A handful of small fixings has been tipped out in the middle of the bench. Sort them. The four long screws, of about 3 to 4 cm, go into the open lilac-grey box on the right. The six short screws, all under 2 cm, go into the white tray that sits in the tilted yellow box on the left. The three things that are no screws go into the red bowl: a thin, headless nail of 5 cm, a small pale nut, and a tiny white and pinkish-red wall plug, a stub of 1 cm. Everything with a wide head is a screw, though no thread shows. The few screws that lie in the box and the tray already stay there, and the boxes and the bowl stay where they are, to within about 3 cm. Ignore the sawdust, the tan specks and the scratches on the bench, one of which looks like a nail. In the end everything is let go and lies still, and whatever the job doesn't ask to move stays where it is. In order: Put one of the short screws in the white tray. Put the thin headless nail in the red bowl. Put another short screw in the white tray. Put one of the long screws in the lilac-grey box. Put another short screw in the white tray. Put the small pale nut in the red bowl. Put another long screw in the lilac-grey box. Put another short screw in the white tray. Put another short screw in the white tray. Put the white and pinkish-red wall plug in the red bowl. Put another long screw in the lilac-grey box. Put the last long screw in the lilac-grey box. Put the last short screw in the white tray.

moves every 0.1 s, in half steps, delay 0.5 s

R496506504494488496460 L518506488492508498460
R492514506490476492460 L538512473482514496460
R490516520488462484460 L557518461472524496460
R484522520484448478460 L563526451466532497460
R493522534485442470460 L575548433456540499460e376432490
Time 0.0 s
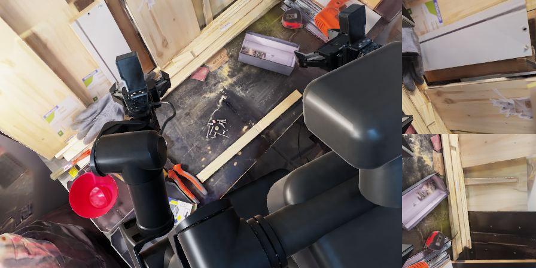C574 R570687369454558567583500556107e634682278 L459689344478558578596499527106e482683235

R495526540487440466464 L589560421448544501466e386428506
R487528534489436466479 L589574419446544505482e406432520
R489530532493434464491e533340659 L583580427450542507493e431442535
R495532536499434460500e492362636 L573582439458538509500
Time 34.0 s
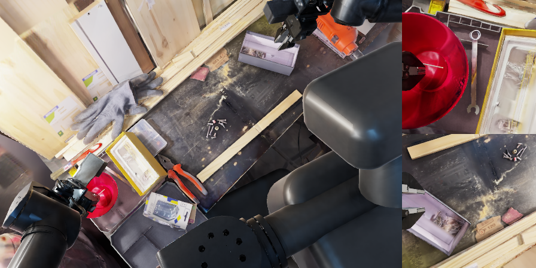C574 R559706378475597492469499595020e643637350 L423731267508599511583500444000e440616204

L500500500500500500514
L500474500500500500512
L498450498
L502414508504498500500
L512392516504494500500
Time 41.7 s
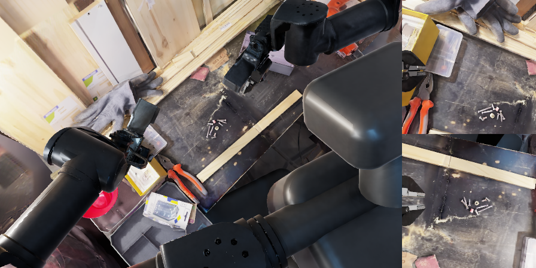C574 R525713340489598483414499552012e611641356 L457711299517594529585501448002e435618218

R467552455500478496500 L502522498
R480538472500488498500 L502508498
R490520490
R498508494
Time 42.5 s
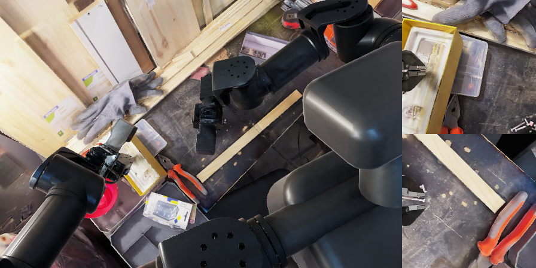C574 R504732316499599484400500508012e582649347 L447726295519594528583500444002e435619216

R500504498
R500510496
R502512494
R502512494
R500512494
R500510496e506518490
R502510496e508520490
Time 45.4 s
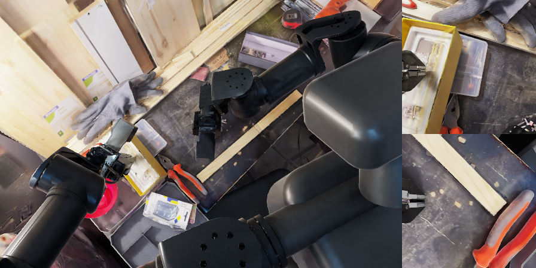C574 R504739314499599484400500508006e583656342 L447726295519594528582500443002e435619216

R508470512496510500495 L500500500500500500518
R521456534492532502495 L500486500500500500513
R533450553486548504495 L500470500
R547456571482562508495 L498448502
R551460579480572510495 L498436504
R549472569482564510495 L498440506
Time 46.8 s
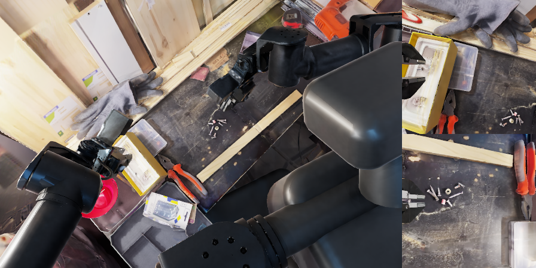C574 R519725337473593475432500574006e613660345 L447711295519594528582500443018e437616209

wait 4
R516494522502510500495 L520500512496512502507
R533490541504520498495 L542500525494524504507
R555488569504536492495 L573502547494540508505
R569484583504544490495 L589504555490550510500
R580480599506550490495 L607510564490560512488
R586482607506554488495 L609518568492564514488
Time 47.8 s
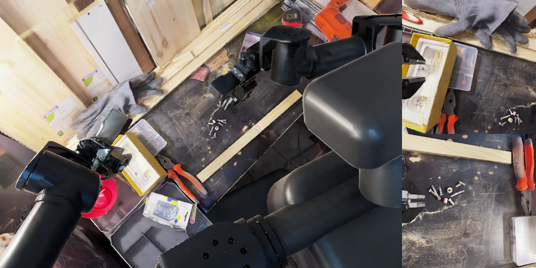C574 R520724338472593476435500576006e615660345 L448710295519594526581500441020e437616212

R588484609504556486495 L613530564492564514492
R588488609502558486495 L607538562492560516500e527538654
R586510607502556486495 L603550558494558518500e544542647
R584528605500554488495 L607562556496556516500
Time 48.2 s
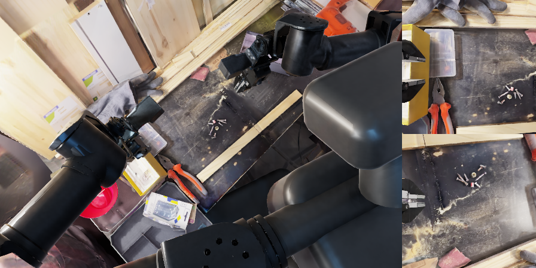C574 R533721355473596488461500592006e622658345 L465711306519597514557501418021e434620231

R555558563498534492495 L587566543496548512500
R524580526500514496495 L569564535498538510500
R506570498 L540552521500524508500
R504548492 L526540510500514504500
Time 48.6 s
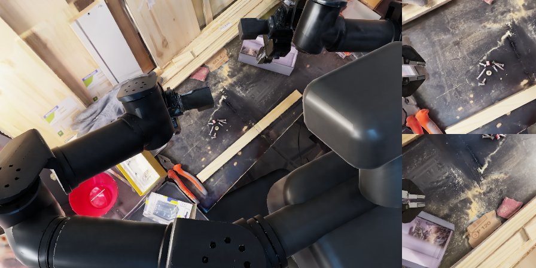C574 R551719377480598500500500600006e626657345 L486718319510599503516501401014e438625260

R500522498 L508522504500506502500
R502510498 L504508500
hold
hold
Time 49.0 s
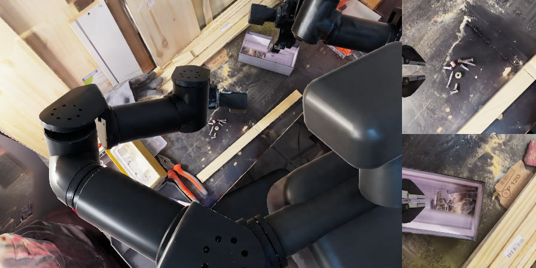C574 R558732386484599503516500599006e625660342 L501729327503600500488500401014e447630279

hold
hold
hold
hold
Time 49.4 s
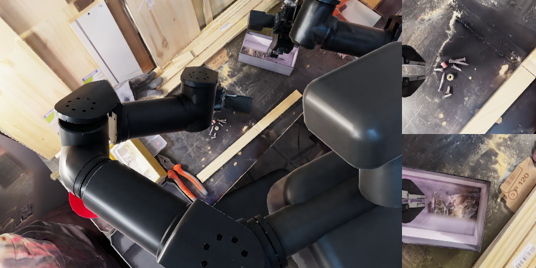C574 R558734385484599503516500599005e624662341 L502732327502600500486500401014e450632282

R500500502500500500514 L508512502
R500500502500500500514 L512524502
R500484500500500500511 L512528498
R500468500 L508526498
R498450502 L504520498
R498440502 L500516498
R498444502 L500512498
R498452502 L500510498
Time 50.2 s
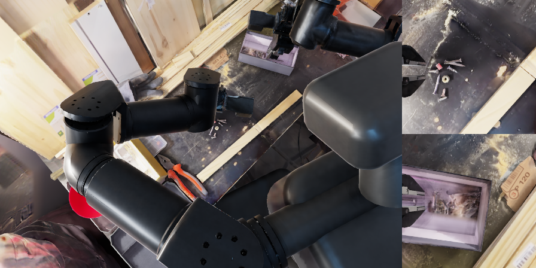C574 R558734385485599503516500599017e625661341 L503736328502600500486501401014e452634283

R500468500 L500506500500500500486
R500480502 L500502500500500500486
R500492500 L500500500500500500494
hold
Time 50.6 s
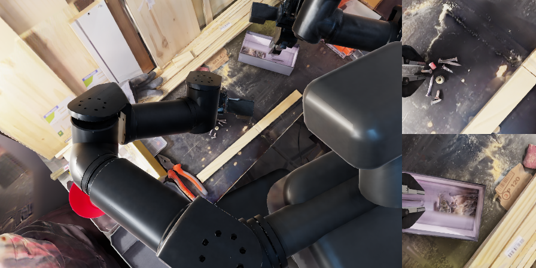C574 R558723385484599503516500599018e626658344 L504739328502600500486500401014e453636284

hold
R500500496
R500500496
hold
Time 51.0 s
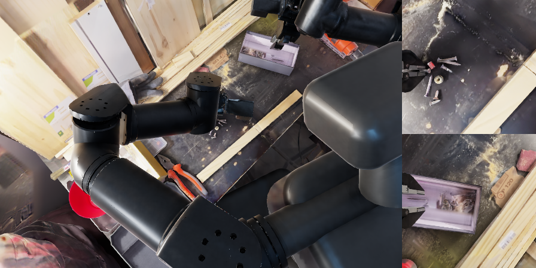C574 R558719386484599503516499599018e626656346 L504740328502600500486500401003e453637284

hold
hold
hold
L498482498498498496497
L494462494498496494497
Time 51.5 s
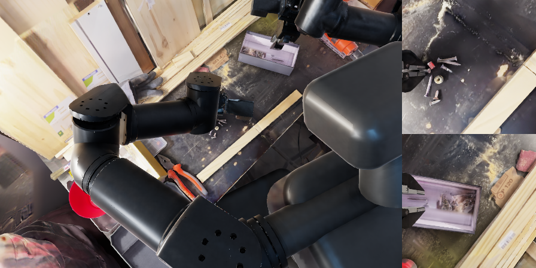C574 R558719386484599503516500599018e626656346 L504740328502600500486500401003e452636283

L474444488500490484497
L460436479498484474497
L450448477498480474497
L456462479500482474497
L470480483500488482497
L478490492500492490497
L494496496500496494497
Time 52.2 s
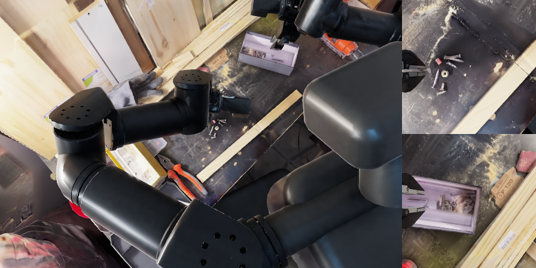C574 R558719385484599503516500599018e626656346 L500730324514599498492499400003e446632275

L496498498
hold
hold
hold
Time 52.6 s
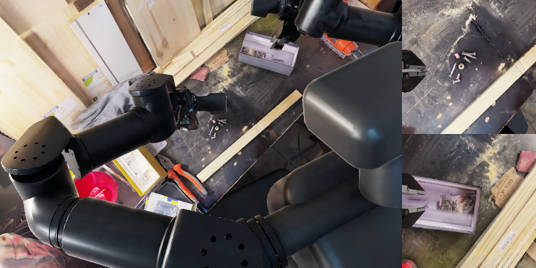C574 R558719385484599503516500599018e626656346 L494725321527596500500500400003e438629262

hold
L482488488500496500497
L466474477500490500497
L441460461500484498497
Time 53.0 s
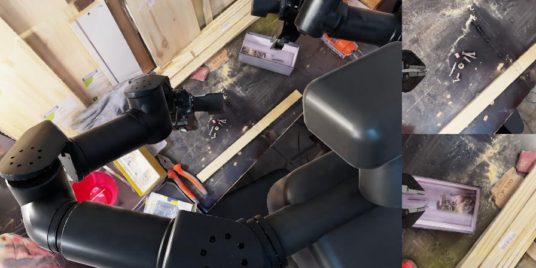C574 R558719385484599503516500599018e626656346 L494725321528596500501500400003e437628259

L427452449500480496497
L411454437502474496497
L405458430502472496497
L399470426500470496497
L397478428502470496497
L401506430502472498497
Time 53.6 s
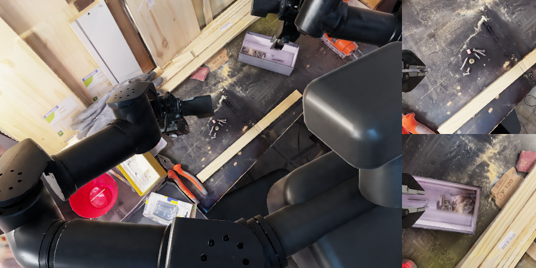C574 R558719385484599503516500599018e626656346 L483718313529596503511500401003e434624245

L403530432500472498497
L441558453500482498497
L476574478498492498497
L500560490
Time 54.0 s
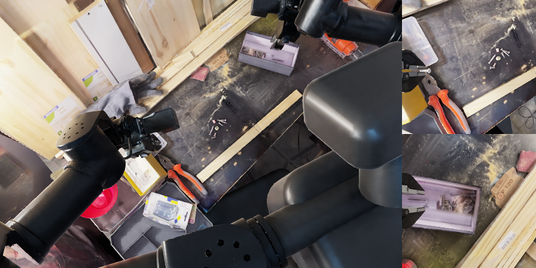C574 R558719385484599503516500599018e626656346 L463711298531594510531500405003e434619222

L502542494
L502520498
L504508498
hold
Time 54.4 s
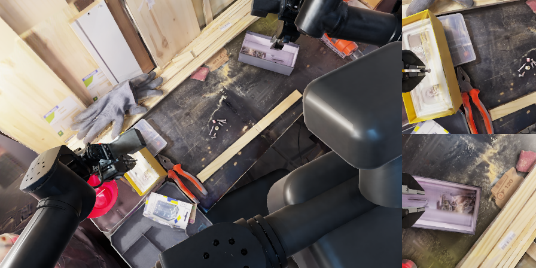C574 R558719385484599503516500599018e626656346 L450721290531594516544501410003e437618211

hold
L502500500500500500514
L502500500500500500514
L500476498500500500511
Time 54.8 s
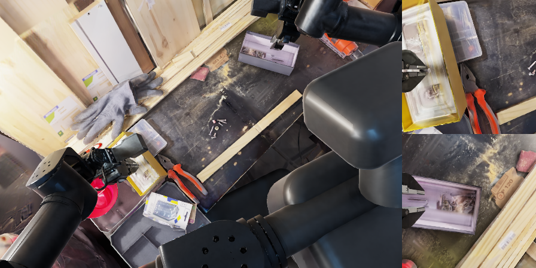C574 R558719385484599503516500599018e626656346 L450726289531594515544500410003e436620215

L498450498
L516424516504502500500
L539412531506502498500
L579442551506504494500
L605478564508506492500
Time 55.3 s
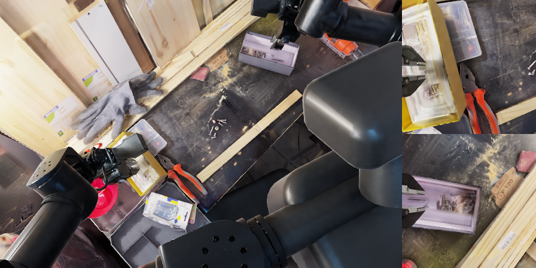C574 R558719385484599503516500599018e626656346 L451725289532594514543499410015e436619214

L623502568506510488500
L621514564504508488500
L617526562504508490500
L617532560504510490500e500548602
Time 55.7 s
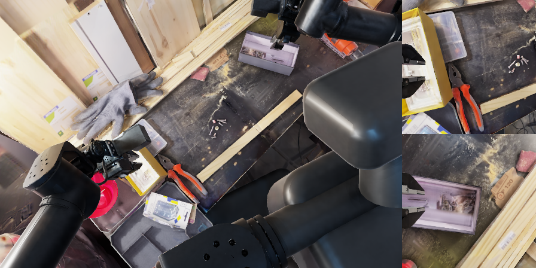C574 R558719385484599503516500599018e626656346 L459711294533593516544500410016e436618214

L613544558504508490500e512562600
L615552556504506488500
L595558544502506490500
L577556539502504492500
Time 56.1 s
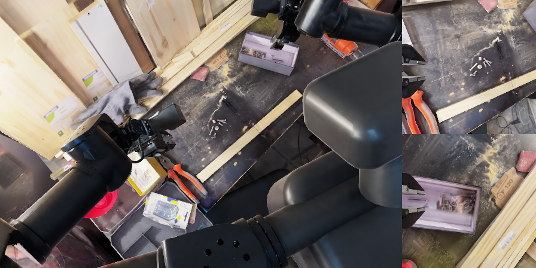C574 R558719385484599503516500599018e626656346 L484713308542589518539500408016e434622231

L548546523
L530536511
L512520506
L504506502
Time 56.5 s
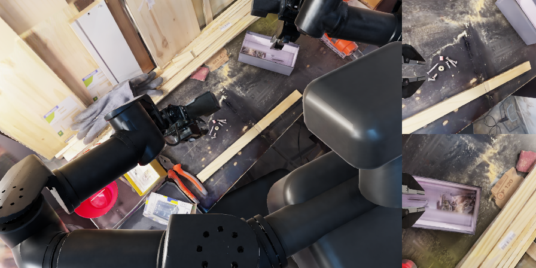C574 R558719385484599503516500599018e626656346 L505723320549585519535501406016e436632249

hold
hold
hold
L504510504
